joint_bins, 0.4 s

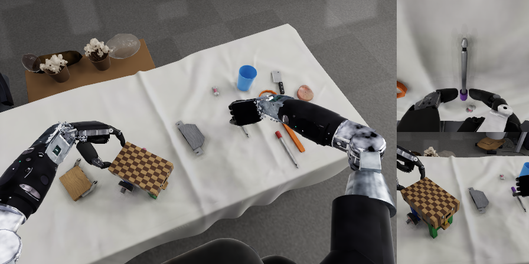R joints -65 -55 76 -61 78 -29 -23, 467 -309 23, 53 2 -85, -3 100 0, 15, tips 27 24 142, 16 61 140, 2 26 75, -14 30 76, -32 34 79. L joints -94 35 -111 -43 50 -36 -37, 448 95 115, -50 -39 -77, 62 -79 0, 53, tips -16 10 142, -6 85 138, 6 33 70, 22 35 69, 39 39 69. Camera 125 -7 764, 41 -18 -89, -39 -92 1

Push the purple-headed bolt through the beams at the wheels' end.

129 134 129 137 131 131 124 57 128 128 128 128 128 128 128 128 128 128 128 128 128 128 128 128 128 128 128 128 128 128 140 128 128 128 128 128 128 128 128 128 128 128 128 128 128 128
